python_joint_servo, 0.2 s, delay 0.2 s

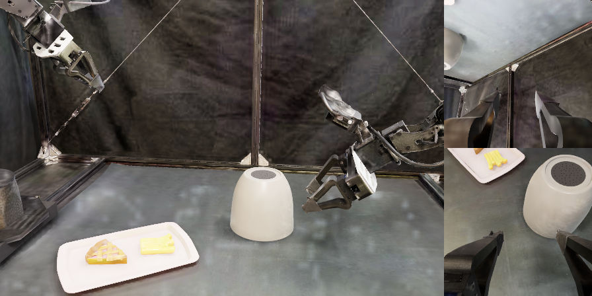R joints -8 -10 63 3 -17 -3, 59 -112 103, 14 79 -59, 99 -17 0, 62. L joints 39 -56 46 7 55 -10, 162 311 270, 50 -49 -71, 71 71 0, 39. Camera -573 -47 392, 94 13 -31, 14 -99 0
right.servo_j([-0.144, -0.179, 1.095, 0.057, -0.291, -0.049])
right.gripper.move(0.062)
left.servo_j([0.688, -0.980, 0.806, 0.116, 0.963, -0.172])
left.gripper.move(0.039)

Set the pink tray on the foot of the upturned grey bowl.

right.servo_j([-0.076, -0.078, 0.857, 0.012, -0.032, -0.105])
right.gripper.move(0.063)
left.gripper.move(0.040)
